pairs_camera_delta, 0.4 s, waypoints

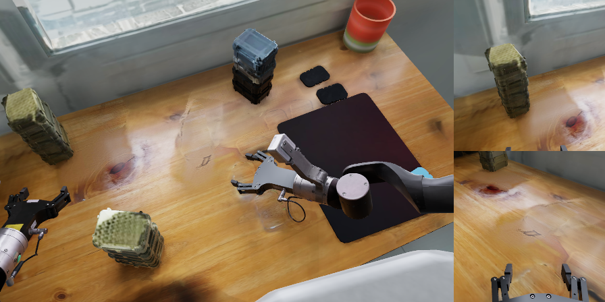R 41 45 842, -80 -18 57, 46 -79 41, 69. L -361 85 719, -5 -46 88, 100 -4 3, 71. Camera 799, 0 -47 -88

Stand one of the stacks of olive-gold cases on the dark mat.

R: position x=-87 y=+124 z=-63 rotation rx=+0.5 ry=-8.3 rz=-11.1 grip=+1
